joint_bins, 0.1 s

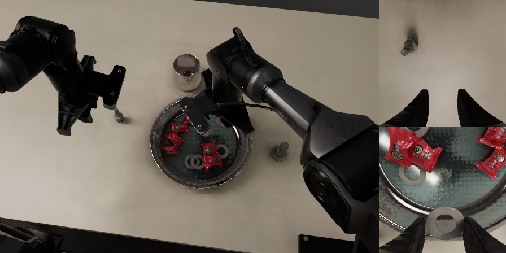R joints 39 119 -89 -2 66 -89, 324 -52 83, 5 -5 -100, 78 62 1, 35. L joints -6 92 -64 -2 68 80, 274 228 132, -1 0 -100, -100 4 1, 27. Camera -13 -19 741, 42 6 -91, 13 -99 0

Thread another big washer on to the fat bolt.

128 119 141 123 125 131 73 128 128 128 128 128 128 68
